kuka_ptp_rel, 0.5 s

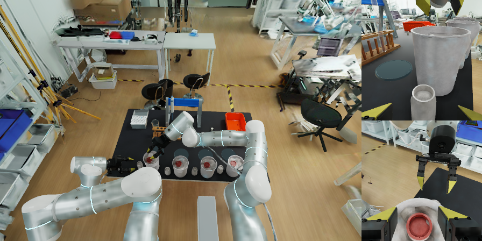R joints -64 22 -47 96 -49 51 14, 558 280 174, -41 67 -62, 85 52 -1, 50. L joints 93 111 48 105 22 34 38, 535 416 74, 31 -81 -50, -93 -37 0, 68. Camera -98 51 1269, 67 2 -75, 4 -100 0

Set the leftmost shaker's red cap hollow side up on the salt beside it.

R: PTP_REL {A1 -6.71, A2 10.18, A3 20.52, A4 0.65, A5 -3.63, A6 -17.46, A7 2.81}
R: GRIP(84.6)
L: PTP_REL {A1 11.23, A2 1.75, A3 -4.32, A4 3.18, A5 -5.68, A6 -7.07, A7 -5.06}
L: GRIP(84.5)
